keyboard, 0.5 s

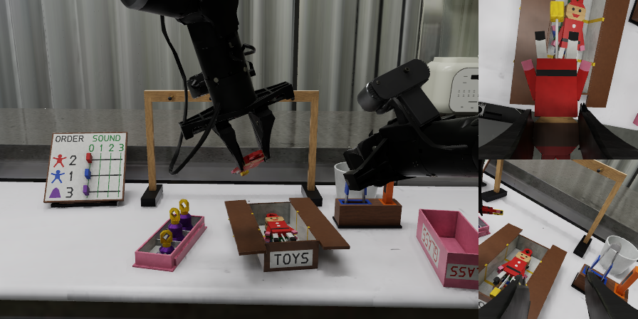R 161 133 549, -35 26 90, 84 -34 42, 41. L 16 148 596, 27 94 20, 91 -32 25, 30. Camera 323, 0 25 97, 100 0 0

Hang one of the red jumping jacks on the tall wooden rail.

R> a45 r24 s14 i8 q11 l3 x2 L> a23 r25 s14 k8 q3 l10 x11
